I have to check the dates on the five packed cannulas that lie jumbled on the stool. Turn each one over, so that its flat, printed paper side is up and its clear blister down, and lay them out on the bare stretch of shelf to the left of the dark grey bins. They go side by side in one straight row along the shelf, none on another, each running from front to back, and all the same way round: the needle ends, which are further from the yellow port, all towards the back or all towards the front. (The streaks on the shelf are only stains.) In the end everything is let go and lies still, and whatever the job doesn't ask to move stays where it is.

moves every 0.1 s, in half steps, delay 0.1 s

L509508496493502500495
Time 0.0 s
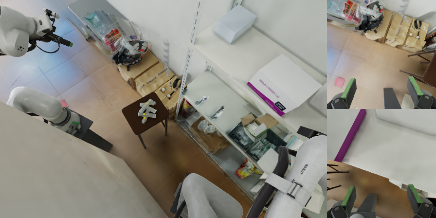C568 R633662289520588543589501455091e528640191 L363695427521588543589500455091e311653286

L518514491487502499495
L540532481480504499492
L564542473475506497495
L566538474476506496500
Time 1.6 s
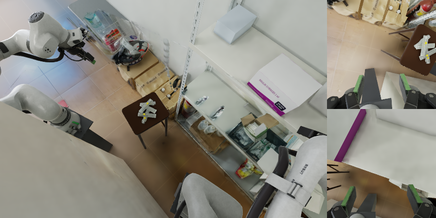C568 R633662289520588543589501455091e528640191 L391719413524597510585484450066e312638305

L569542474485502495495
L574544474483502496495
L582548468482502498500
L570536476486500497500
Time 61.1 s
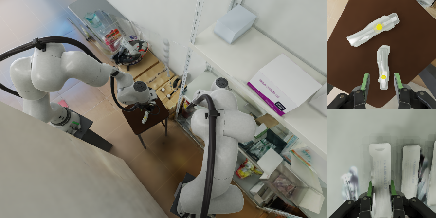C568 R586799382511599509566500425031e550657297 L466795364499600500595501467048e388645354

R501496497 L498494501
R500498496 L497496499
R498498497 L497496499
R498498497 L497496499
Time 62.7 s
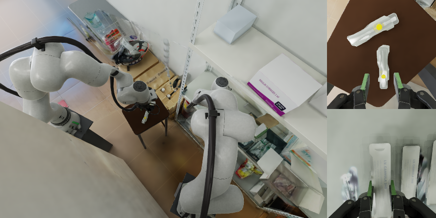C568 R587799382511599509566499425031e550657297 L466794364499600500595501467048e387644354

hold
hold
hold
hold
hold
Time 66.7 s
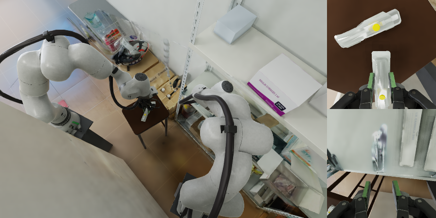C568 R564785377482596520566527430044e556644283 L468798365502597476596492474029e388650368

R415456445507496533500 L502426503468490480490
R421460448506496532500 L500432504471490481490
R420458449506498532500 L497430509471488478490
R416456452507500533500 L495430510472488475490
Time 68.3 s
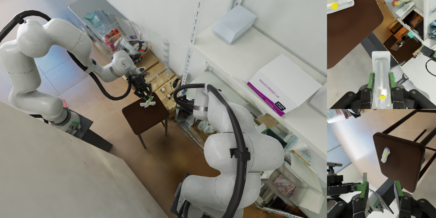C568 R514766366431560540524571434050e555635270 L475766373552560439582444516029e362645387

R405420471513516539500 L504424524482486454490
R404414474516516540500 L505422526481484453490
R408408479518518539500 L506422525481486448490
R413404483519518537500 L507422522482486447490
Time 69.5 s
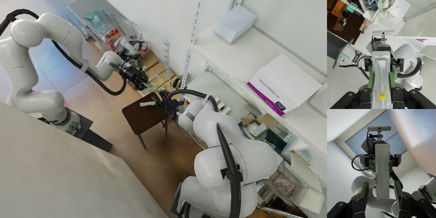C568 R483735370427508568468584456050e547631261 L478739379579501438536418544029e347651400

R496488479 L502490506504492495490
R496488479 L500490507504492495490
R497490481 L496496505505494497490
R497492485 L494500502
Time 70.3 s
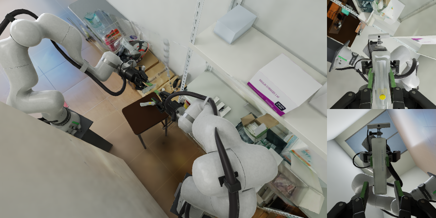C568 R482733367427508568469584456050e545630258 L478738379581499441531416544029e346651400

hold
R499502503
R499502503
R499502503
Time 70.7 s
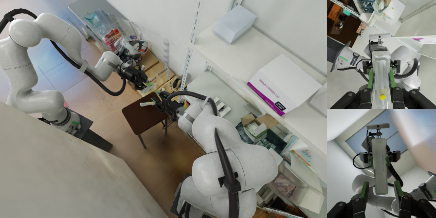C568 R482733367427508568468584456050e545629257 L478738379581500441532415543029e346650399

R499502503
R499502503
R499502503
R499502503
R499502503
R499502503
R499502503
R499502503
R499502503
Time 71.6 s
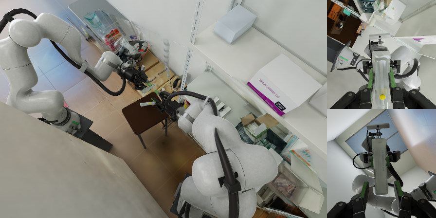C568 R482733367427508568468584456050e545630258 L478738379581500441532416543029e346650399

R475500521503498501500
R451498539
R451498539
R446506545503498498500
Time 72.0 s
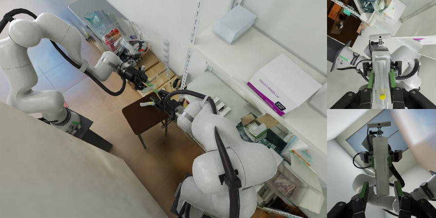C568 R479732369426506567467583456050e545630259 L478738379581500441532416543029e346650399

R446512549
R461514542
R474514533
R488514522501502494500
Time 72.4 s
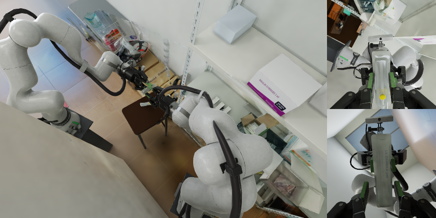C568 R473731373425505566467583456050e546632265 L478738379581500441532416543029e346650399

R497512514501502494500
R498510508501502494500
R499508506503502493500
R499506506502502492500
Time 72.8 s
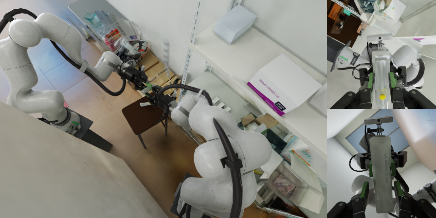C568 R471732375425505566466583455050e547633268 L478738379581500441532416543029e346650399

R499506506501502494500
R498502504501502497460
R497502502501500497460
R500502500502500499460
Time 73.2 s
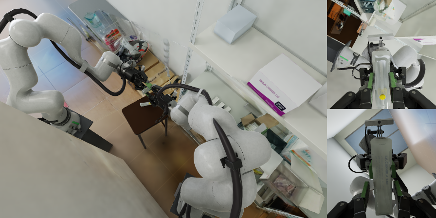C568 R471733376425506566468584456047e547634268 L478738379581500441532416544029e347650399

R500502500500500500463
R500498500501500502470
R500498500501500502470
R500498500501500502470 L502500499500500500519
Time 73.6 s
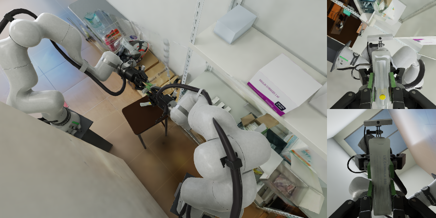C568 R471733376426507566469584456030e547634268 L478738379581500441532416544029e347650399

L500500500500500500519
L500500500500500500519
L498500501500500500511
R507498496 L495500503
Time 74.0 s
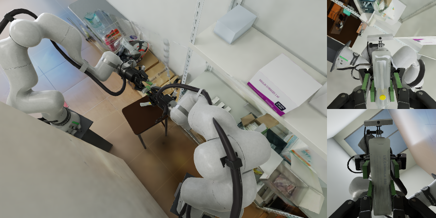C568 R471733376426507566469584456030e547634268 L478738379581500441532416544047e347650399

R514498489 L492500505
R535510477491496494490 L482506512508504502500
R557520466482492488490 L473510517518508505500
R581536460475486480490 L468520516531514508500
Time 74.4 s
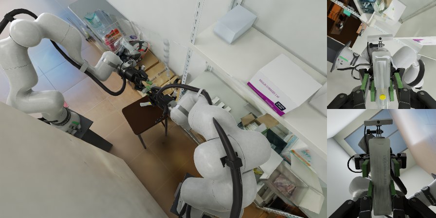C568 R472734376425508566470584455030e547634268 L478738380581501441532416543048e347650399

R596540457470484476490 L464528514540518510500
R585532462474488479490 L468526509537516509500
R583534466475488476490 L471532502538518511500
R582542464474488474490 L475538497543520511500
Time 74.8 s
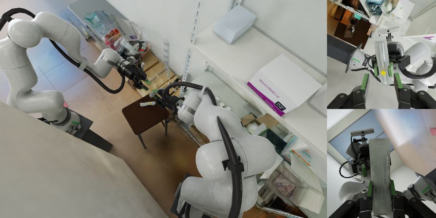C568 R483741373422522559482582445030e548632265 L475742383577511437536411529048e347648397

R572538468476490477490 L478536495538518511500
R578540473478490476490 L478538495541520509500
R583544477477488475490 L478542495543520508500
R573538484479490475490 L479538497538518507500
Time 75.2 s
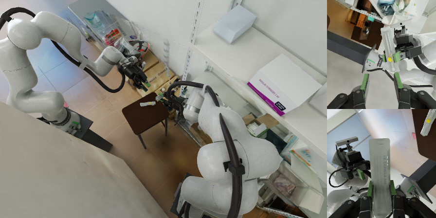C568 R492747369422536551495578437030e549632264 L474747382571525434542410511048e350646394

R578538492481490474490 L479540497539520506500
R581544496480488473490 L477542498542522506500
R572540497481490474490 L477538498539520506500
R576546503481492474490 L478538500539522506500
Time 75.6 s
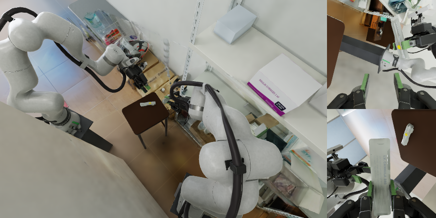C568 R502753368424550542510573432030e551632265 L473753381565538434544411492048e353645392

R581552507482490471490 L477542498542524506500
R573548506484492475490 L478536500537522505500
R578550509484492472490 L478538500539522506500
R581552512485492469490 L477542501541524504500
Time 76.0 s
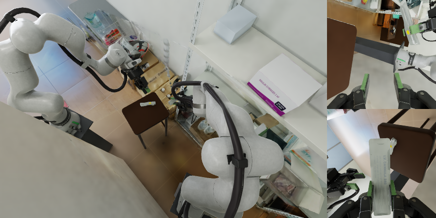C568 R512759368429562534524566429030e553633267 L473758381558551436545415473048e356644389

R571546511485494474490 L475538502537522505500
R576546515487494473490 L475538502538522507500
R580550517487494468490 L473542503540524507500
R570544517489494472490 L473536503535522506500
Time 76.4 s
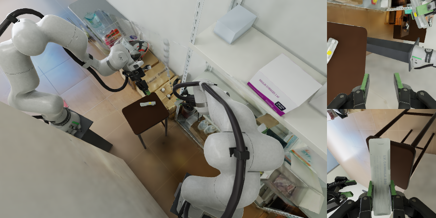C568 R522766370437572527536559428030e556636271 L472764381551562440543422455048e359643387

R572546520489496469490 L471538502536524508500
R576548522488496467490 L469542503539526508500
R569542518490496470490 L467538505536522508500
R573544522491498468490 L466540503537522509500
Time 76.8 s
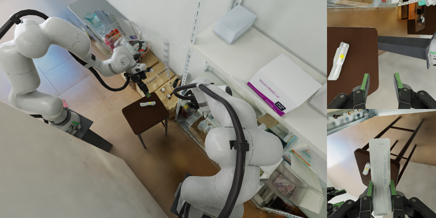C568 R533772372447582522548550428030e557638275 L472769381543572446539431439048e363643385

R580546524490498466490 L462542503538524511500
R570540524492500469490 L462538503534520512500
R572542527491500468490 L459540503535520513500
R579544530492500465490 L457542504537522517500
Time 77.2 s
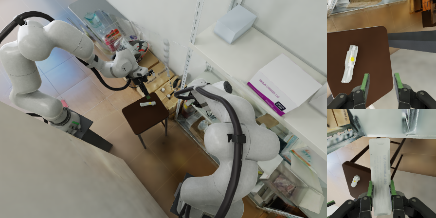C568 R543778375459590518557540428030e557641279 L471775381537581455533443425048e367643382

R571538525494502468490 L457536504533518514500
R574540531493502467490 L458536505534518516500
R579542534493504464490 L457538507535520518500
R572538530494504468490 L457532507532518517500
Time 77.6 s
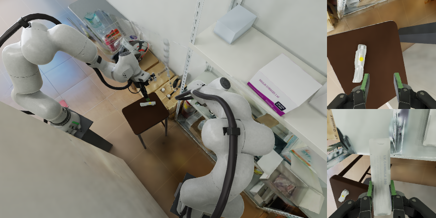C568 R552783379473595514564529429030e556644284 L470781381528589465527457414048e371643379

R575540535494506466490 L458534505534518519500
R579542537493506464490 L457536507535518520500
R572536534495506467490 L459530507531516518500
R565538534495506470490 L461528506528514518500
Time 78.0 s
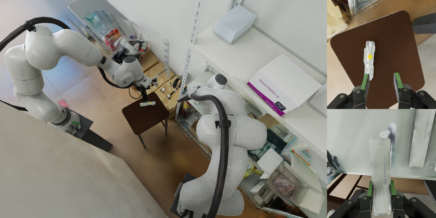C568 R562788383489599512567516428030e553649289 L468786382518596477521474406048e376644374

R561536532497508473490 L465524508525512517500
R557532530495508474490 L466522510523510516500
R552528526498508478490 L470518510519508514500
R545524521497506481490 L472516508515508512500
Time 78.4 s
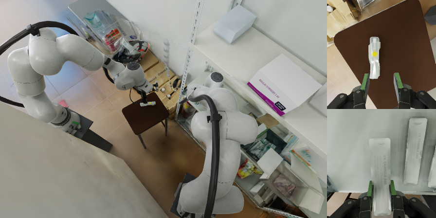C568 R569793388501599510568507427030e550654294 L466790382510599488516486402048e380644370

R539522516497506485490 L474516507515506512500
R534518512499506487490 L474516507513506513500
R530518509498506489490 L475516506511504514500
R529516508499506491490 L475516506510504512500
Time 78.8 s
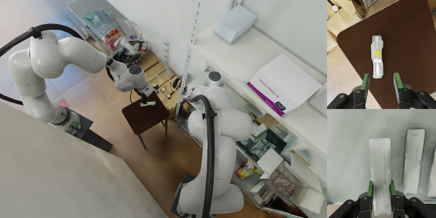C568 R572796390506599509567503426030e548657297 L465791383507600494513494401048e382645367

R529516508499504491490 L474518507510504515500
R528516506499504491490 L474518507507504515500
R524510504500504493490 L474518507506504513500
R520506501500504493490 L475516506503502512500
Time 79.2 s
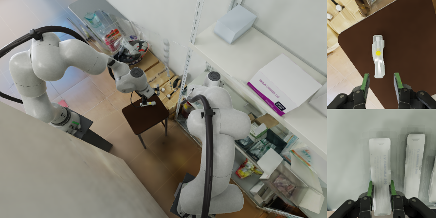C568 R574798391508599509567502426030e548659299 L465792383504600499511498401048e384645365

R519502500498504494490 L474514507502500511500
R518500498498504494490 L474514507501500509500
R518500498498504494490 L474512507501500509500
R514502496500504496490 L477510505500500507500
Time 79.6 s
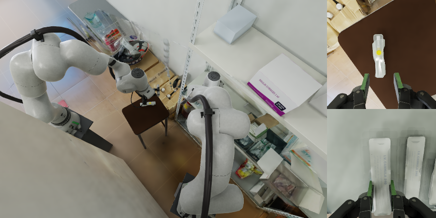C568 R575799392509599509567501426030e547660299 L465793383502600500510499401048e384645364

R509502496 L485508503
R503502498 L491504501
hold
hold
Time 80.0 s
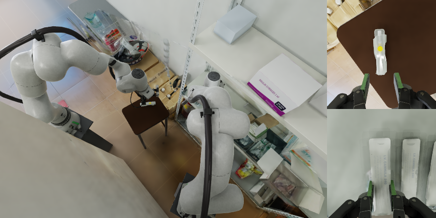C568 R576799391511599509566500425030e547660299 L462794383500600500510500401048e384645365

hold
hold
hold
L501498497
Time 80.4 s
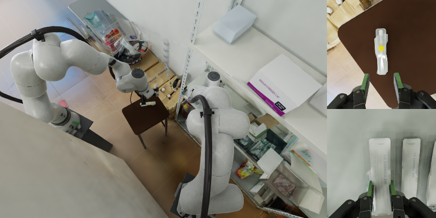C568 R576799391511599509566500425030e547660299 L462794384499600500511500401048e384646365

L501498497
hold
hold
hold
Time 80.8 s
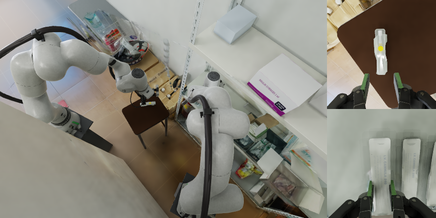C568 R576799391511599509566500425030e547660300 L462794384500600499510499401048e385646365

R501508497 L500528500
R501518497 L498556501
R501524497 L498582501
R499528498 L505598504
R498524501 L512586507
R498518504 L516570506
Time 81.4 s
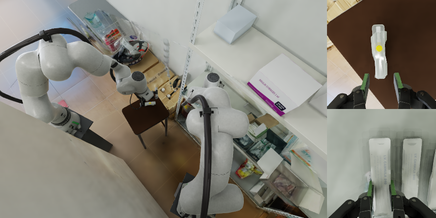C568 R577802391511599509566499425030e547662300 L460803383498600498510498400048e388650368

R496510505 L520542506504498495500
R497504507 L520522506505498497500
R497502507 L519508507505500497500
R495500508 L518504505505500497500
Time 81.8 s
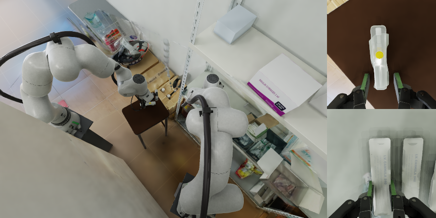C568 R577804390512599509566499425030e547663301 L460810383498600498510498401048e392654369

R497500507 L514504507505500497500
R496502505 L512504507
R497502502499502503514 L510506505503498498460
R496504500499502503513 L508506502502498496460
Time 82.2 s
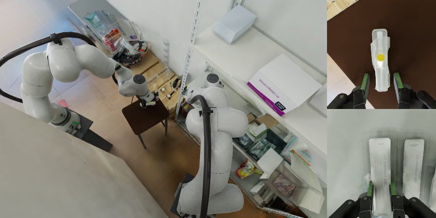C568 R577803391512599509566499425030e547663301 L461810384499600499510499400046e393655369

R496502500499502503513 L504506500501500497460
R497500499499500503507 L500504500499500498466
L496504500500500500475
R501500497 L496504500500500500480
